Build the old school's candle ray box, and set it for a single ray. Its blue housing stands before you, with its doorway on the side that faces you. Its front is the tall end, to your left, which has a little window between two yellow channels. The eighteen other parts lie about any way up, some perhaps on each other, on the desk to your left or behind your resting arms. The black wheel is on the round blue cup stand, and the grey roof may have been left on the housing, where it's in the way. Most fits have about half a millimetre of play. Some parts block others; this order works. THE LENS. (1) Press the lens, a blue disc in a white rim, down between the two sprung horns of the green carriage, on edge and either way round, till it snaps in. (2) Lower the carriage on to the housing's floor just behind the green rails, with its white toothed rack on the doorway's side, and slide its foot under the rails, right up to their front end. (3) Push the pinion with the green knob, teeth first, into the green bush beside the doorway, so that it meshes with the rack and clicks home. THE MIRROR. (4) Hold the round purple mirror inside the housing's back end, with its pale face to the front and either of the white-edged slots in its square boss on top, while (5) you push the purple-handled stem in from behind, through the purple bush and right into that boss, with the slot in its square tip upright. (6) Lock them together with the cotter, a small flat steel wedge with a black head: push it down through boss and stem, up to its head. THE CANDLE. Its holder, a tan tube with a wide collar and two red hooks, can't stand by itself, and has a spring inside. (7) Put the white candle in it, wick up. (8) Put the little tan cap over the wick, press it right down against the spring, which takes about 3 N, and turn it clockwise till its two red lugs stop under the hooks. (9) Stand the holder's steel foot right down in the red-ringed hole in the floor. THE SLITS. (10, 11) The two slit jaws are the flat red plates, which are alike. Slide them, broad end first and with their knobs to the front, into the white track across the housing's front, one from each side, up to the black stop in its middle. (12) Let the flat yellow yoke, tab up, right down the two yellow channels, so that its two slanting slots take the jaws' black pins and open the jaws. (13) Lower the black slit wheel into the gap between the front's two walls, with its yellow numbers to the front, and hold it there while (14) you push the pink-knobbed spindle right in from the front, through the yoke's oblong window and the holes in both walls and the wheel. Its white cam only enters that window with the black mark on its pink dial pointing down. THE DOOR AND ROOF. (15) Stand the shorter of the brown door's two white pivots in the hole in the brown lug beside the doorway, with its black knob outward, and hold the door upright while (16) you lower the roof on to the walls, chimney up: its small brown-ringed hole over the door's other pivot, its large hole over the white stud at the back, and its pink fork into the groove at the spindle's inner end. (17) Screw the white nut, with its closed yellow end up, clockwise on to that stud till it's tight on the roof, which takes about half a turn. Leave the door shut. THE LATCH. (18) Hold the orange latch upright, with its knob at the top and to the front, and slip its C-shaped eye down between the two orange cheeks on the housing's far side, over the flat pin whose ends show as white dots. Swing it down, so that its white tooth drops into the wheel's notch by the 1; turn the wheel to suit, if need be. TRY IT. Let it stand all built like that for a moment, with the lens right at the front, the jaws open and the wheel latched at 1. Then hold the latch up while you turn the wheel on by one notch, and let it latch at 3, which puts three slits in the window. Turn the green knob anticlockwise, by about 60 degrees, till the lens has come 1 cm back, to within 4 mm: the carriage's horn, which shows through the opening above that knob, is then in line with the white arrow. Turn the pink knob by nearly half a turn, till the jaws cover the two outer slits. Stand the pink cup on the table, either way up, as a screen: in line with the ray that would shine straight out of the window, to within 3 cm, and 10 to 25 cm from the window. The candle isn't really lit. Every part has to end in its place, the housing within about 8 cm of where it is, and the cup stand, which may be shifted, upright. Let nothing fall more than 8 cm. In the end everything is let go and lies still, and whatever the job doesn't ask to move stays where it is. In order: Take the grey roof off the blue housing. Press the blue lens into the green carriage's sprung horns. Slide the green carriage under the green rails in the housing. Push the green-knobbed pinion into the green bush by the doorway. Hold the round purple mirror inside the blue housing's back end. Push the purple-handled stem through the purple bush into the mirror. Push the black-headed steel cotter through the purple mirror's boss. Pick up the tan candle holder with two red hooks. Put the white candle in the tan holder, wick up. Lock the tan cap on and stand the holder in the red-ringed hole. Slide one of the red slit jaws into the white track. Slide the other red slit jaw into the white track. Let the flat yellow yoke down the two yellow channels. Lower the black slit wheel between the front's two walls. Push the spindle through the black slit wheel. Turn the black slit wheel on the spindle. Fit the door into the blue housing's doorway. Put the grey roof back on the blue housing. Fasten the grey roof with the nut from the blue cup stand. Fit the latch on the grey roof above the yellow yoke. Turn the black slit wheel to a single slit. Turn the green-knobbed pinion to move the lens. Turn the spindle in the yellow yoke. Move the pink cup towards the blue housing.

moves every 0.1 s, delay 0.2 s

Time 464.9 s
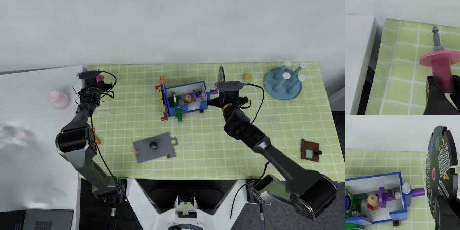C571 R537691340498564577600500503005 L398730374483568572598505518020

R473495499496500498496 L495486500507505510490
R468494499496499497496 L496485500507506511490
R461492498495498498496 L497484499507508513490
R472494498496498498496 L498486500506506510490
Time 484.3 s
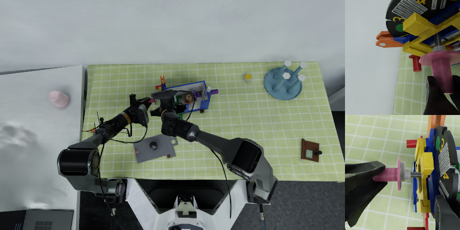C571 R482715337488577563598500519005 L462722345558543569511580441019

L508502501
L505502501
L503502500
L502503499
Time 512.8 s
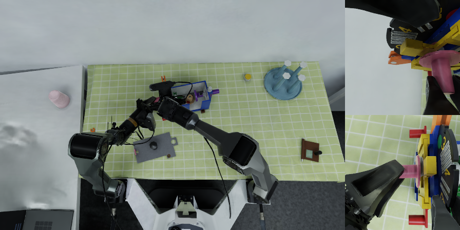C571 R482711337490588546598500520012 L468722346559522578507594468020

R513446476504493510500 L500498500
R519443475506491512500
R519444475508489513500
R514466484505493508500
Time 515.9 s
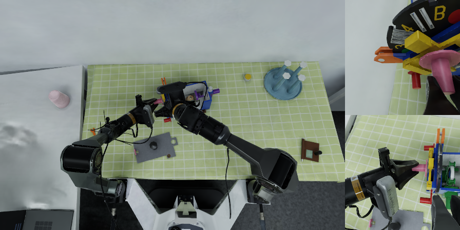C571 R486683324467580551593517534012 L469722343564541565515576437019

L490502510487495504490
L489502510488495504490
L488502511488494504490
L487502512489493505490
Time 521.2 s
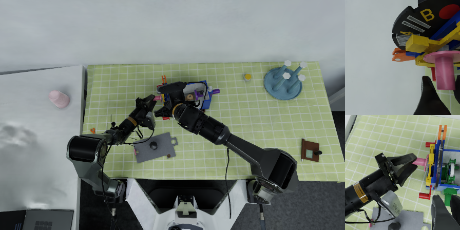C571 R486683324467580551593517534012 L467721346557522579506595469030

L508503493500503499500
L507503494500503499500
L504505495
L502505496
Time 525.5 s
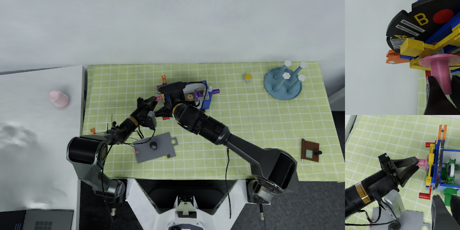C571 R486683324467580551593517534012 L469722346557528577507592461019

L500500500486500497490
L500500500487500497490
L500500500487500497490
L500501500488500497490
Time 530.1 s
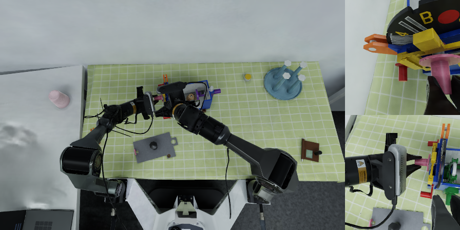C571 R486683324467580551593517534012 L470722347561560553516556419019

L503499498
L503499498
L503499498
L503499498
L502499498
L502499498
L502499498
L502499499
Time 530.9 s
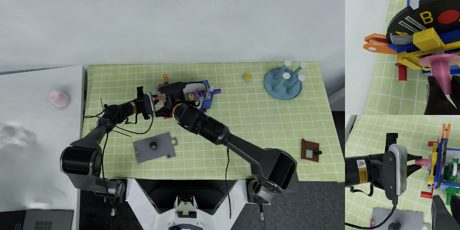C571 R486683324467580551593517534012 L470722347561560552516555418019

L502499499
L501499499
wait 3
L501499499
L501498499
L502498499
L502498499
L503497499
L503497500
L503497500
L503497500
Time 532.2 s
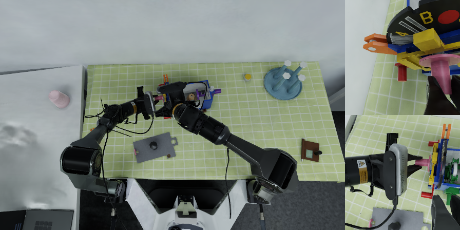C571 R486683324467580551593517534012 L471722347561560552516555418019

L502497500
L501497501
L500497501
L500497501
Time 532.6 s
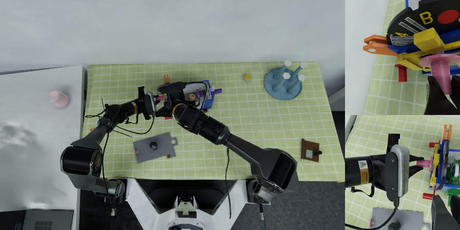C571 R486683324467580551593517534012 L471722346561560551515555418019

L500497501
L499497501
L499498501
L499498502
L499498502
L499498501
L499498502
L499499501
L499499501
L499499501
L499499501
L497500502
L496501502
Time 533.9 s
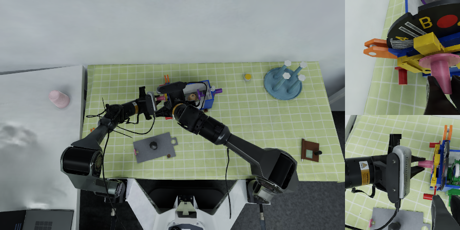C571 R486683324467580551593517534012 L473721346562560551515555418019

L496501502
L497501502
L497502502
L498502502
L499502502
L499502502
L499502502
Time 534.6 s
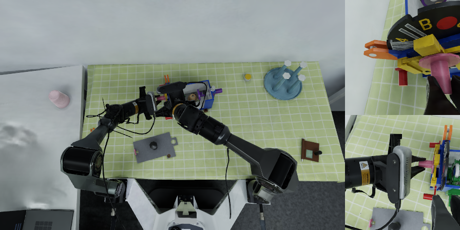C571 R486683324467580551593517534012 L473721346562559551514555418019

L499502502
L498503502
L498502502
L498502502
L498502501
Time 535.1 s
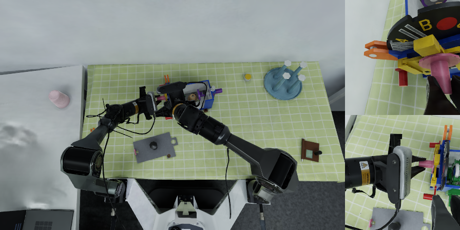C571 R486683324467580551593517534012 L473721346562559551514556418019

L498502501
L498502501
L498502501
L498502501
L498502501
L498502501
L498502501
L498501501
L498501501
L497501501
L497501501500499500514
L498500500500500500510
L498501500500500500505
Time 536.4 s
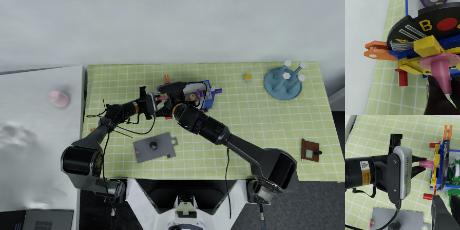C571 R486683324467580551593517534012 L473721346563559551515555418021

L499503498
L499504497
L499504497
L497502495
L495500493
L492496490
L489493487
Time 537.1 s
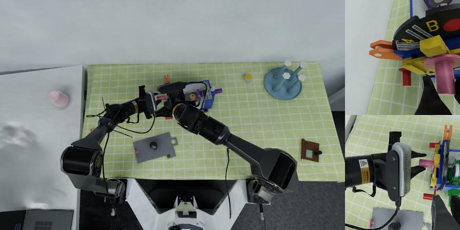C571 R486683324467580551593517534012 L473720347563558552516556419029

L486490483
L485488480
L490492484
L496498489
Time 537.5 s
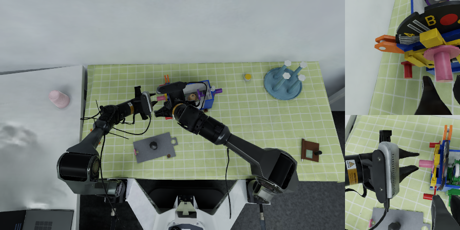C571 R486683324467580551593517534012 L468717345562558553516557419029

L500502493
L501503494
L501503494
L501503494
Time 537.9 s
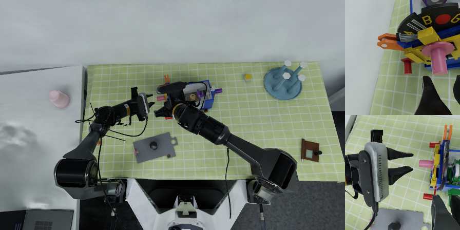C571 R486683324467580551593517534012 L466715343562558553516557419029

L501502496
L501501497
hold
hold
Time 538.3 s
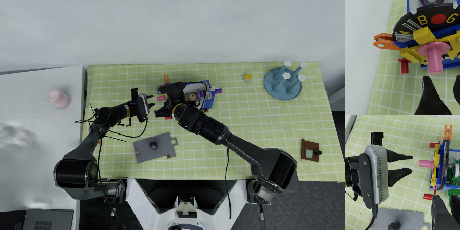C571 R486683324467580551593517534012 L466715342562558552516556418029

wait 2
R499501513501502498500 L487502496499496498500
R499502527503504496500 L474504491498492496500
R499508536504506494500 L464506488498488494500
R499515539504507493500 L461505488498487493500
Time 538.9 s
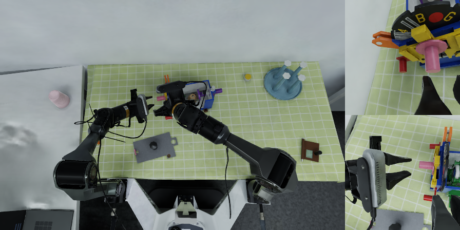C571 R485683326468579552593517533012 L464716340562558552518554418029

R499516534503506494500 L465504490499489494500
R499522532503506495505 L479501495500493496500
R498527532503506495505 L491499498501497498500
R497525527503504496500 L498498501
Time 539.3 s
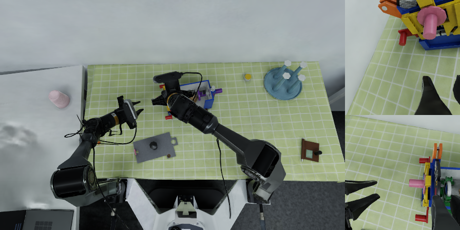C571 R485687338476579557596509527013 L452718336558557559533550420029

R496525524504503498500
R497522521503503499500
R497521519503503499500
R499521515502502498500
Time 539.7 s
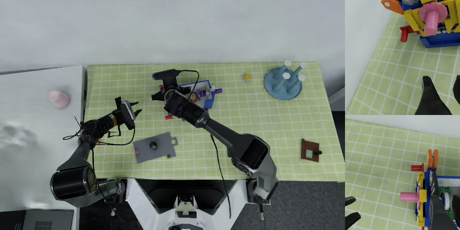C571 R484695346483578560597504523016 L451718336558556559534549420029

R499519512
R499516510501501498500
R500515508
R500514507
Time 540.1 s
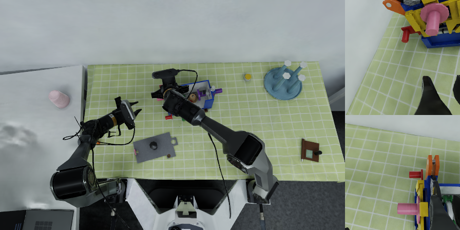C571 R484700350485577562598503520016 L451717336558555560534550421029

R500512507
R500511506501501499500
R500511506
R500510505
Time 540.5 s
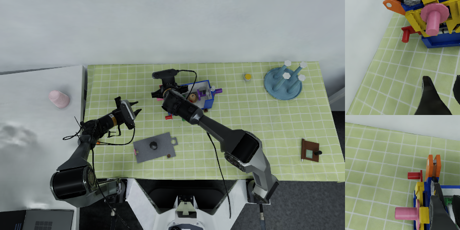C571 R484703352486577563598502520016 L451717336558555560534550421029

R500508503
R500506502
R501504502
R501504502
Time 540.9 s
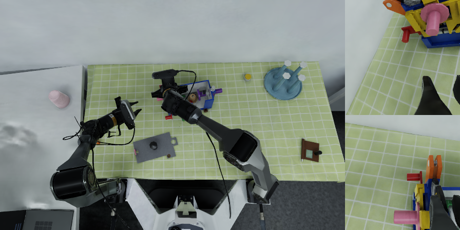C571 R483705353487577563598501519016 L451717336558555560534550421029

R501504502
R501504501
R501504500
R500503500
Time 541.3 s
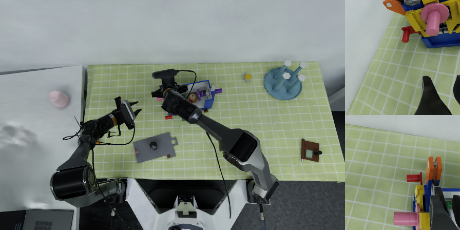C571 R483705354487576563598501519016 L451717336558555560535550421029

hold
hold
hold
hold
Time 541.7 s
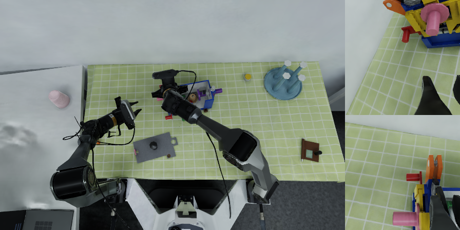C571 R484706354488577563598500519016 L451717336558555560535550421029

R499505504
R498509507
R497511508501499499500
R497508507
R497505506
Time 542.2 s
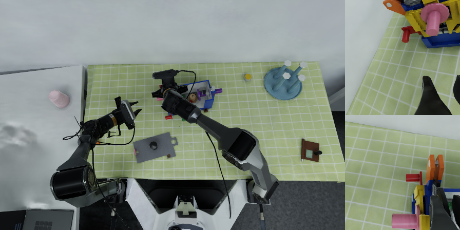C571 R484709355488577563598500519016 L451717336558555560535550421029

R497503506
R497503507
R497502506
R497502506
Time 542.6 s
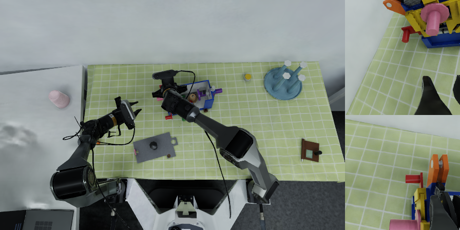C571 R483712357488577563598499520016 L451717336558555560535550421029

R497503505
R498502504
R499502502
hold
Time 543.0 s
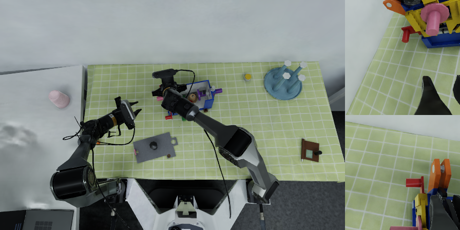C571 R483712358488576564598499519016 L451717336558555560535550421029

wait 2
R499500500500500500495
R499500500500500500495
R499500500500500500495
R499500500500500500495
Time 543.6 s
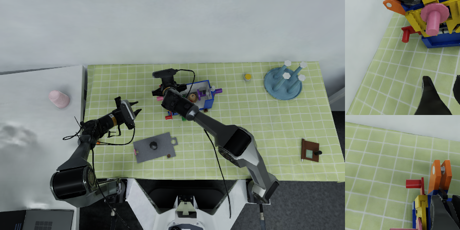C571 R483713359488576564598499519013 L451717336558555560535550421029

R499500500500500500495
R500500499500500500495
R500499499500500500495
hold
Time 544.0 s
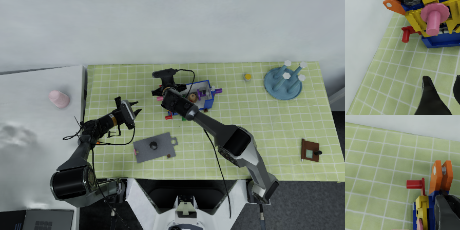C571 R482713359488576564598500519005 L451717336558555560535550421029

hold
R500499499500500500507
hold
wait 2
R501497494 L502500502500495499500
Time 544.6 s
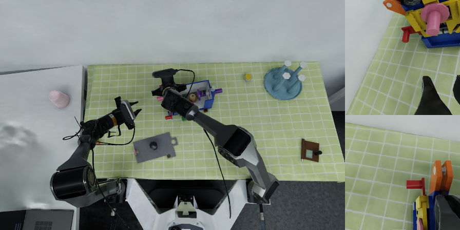C571 R482713359488576564598500519005 L451717336558555560535550421029

R502494489 L504500504500489498500
R504493484 L505503503498483498504
R505492480 L504503501497480499500
R505492478 L504507495494478500508
R506493477 L504511489491478501506
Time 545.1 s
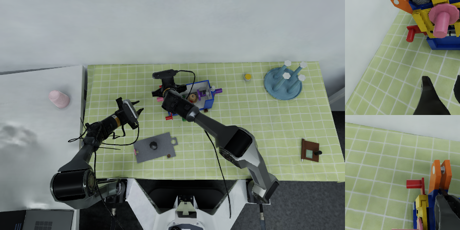C571 R483713357487575564598500520005 L453718337552554566545548425031

R507494476 L508514478488481503508
R507495476 L511516470486484505506
R506495481498503501500 L507511476490489504500
R506497481498503501500 L504509473489488502506
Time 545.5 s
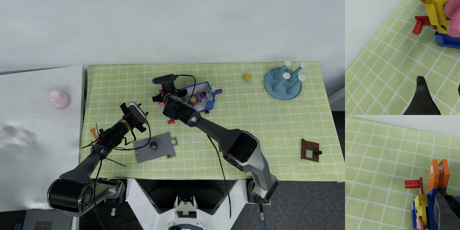C571 R483712352486575564597498522005 L456721333536562570560542432042

R506499479498503501500 L505508468488487500506
R507503477498503502500 L504509461485485498508
R507506476498503502500 L500509459484483497505
R506510477497504501500 L498510458483485497500
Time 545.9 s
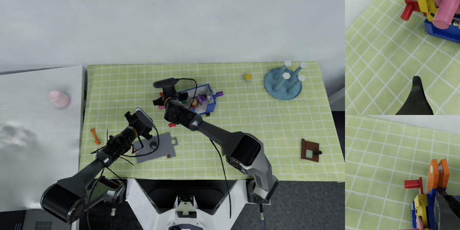C571 R484712348486575565597498523005 L460724323527572564568533434050

R506514478497504501500 L498510456481485495500
R506517479496504501500 L498510457481487495500
R506520480495504500500 L499509460483490497500
R506523481495504500500 L499508466486493498500
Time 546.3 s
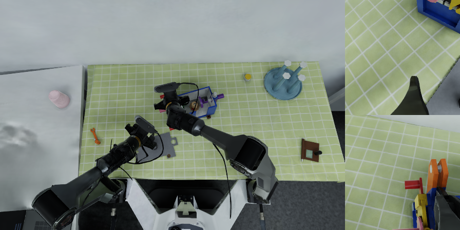C571 R485712345485573567597499523005 L460727310521582554580518442053

R505522482494504499500 L498505472489495499500
R505522483493504499500 L498504477491495499500
R505522484493505499500 L498503480492496499500
R505522484493504498500 L498502483494497500500
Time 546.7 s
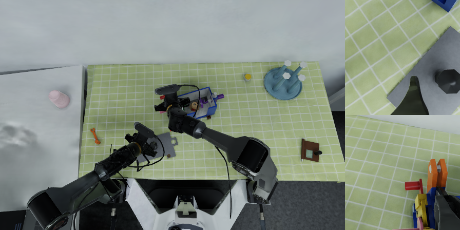C571 R485712344483571568597500524005 L461729300520588542584507447053

R505522484493504499500 L497502486495498500500
R505522484492505499500 L497502487495498500500
R505521485493504498500 L497502488495498500500
R505521486493504498500 L498502488496498500500
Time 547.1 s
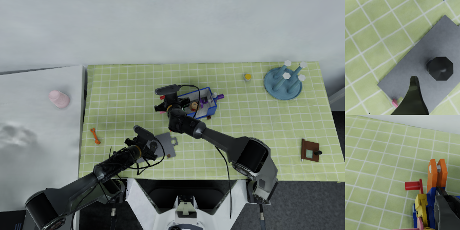C571 R485712343483571568597500524006 L461730295519591537586502450053

R505521486493504498500 L498501489497499501500
R505521486493504498500 L497501492
R505521486493504498500 L496500495
R505521486493504498500 L496500497
